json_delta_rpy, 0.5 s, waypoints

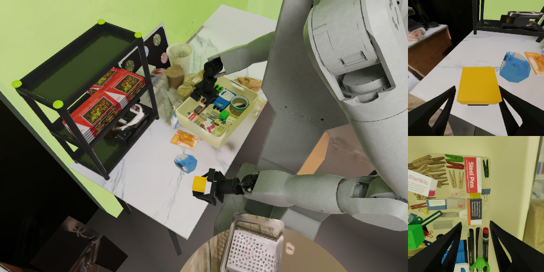R 436 -136 57, 16 21 -96, 97 -21 12, 53. L 243 271 58, 87 24 -44, 26 -97 -1, 78. Camera 47 654 1022, 25 -52 -82, -90 -44 0

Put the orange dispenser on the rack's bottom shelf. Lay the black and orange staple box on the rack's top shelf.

{"right": {"position": {"x": 2.1, "y": 7.7, "z": -26.8}, "rotation": {"roll": 0.4, "pitch": 0.2, "yaw": -0.2}, "grip": 0.23}, "left": {"position": {"x": 7.0, "y": 0.3, "z": -15.8}, "rotation": {"roll": -0.1, "pitch": -0.1, "yaw": -0.3}, "grip": 0.46}}
